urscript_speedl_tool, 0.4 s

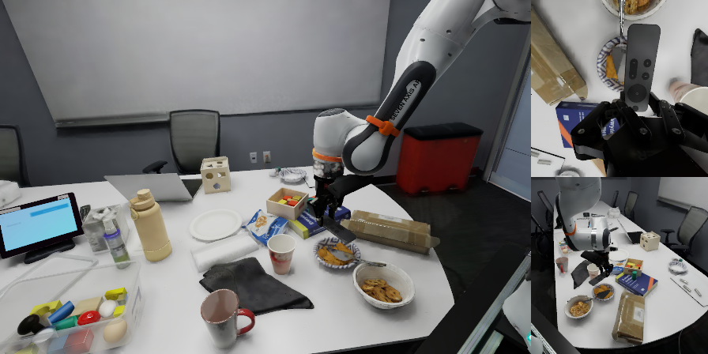R 158 485 691, 0 100 3, -85 2 -53, 46. Camera 630, -3 42 91, 100 7 0

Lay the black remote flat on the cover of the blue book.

speedl(in_tool([-0.080, -0.083, 0.004, 0.01, 0.00, 0.05]), a=5)
rq_move(237)
